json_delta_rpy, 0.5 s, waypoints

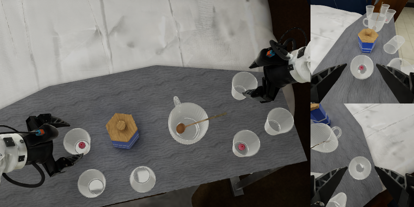R 389 -393 87, 26 43 -87, 86 -51 0, 81. L 330 94 83, 17 -62 -76, -96 -26 0, 81. Camera 73 -65 981, 33 -7 -94, -21 -98 0

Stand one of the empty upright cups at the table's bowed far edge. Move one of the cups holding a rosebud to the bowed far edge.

{"right": {"position": {"x": 6.1, "y": 13.1, "z": -28.8}, "rotation": {"roll": 0.1, "pitch": 0.2, "yaw": 0.1}}, "left": {"position": {"x": 2.6, "y": -14.3, "z": -26.6}, "rotation": {"roll": 0.4, "pitch": 0.3, "yaw": -0.3}}}
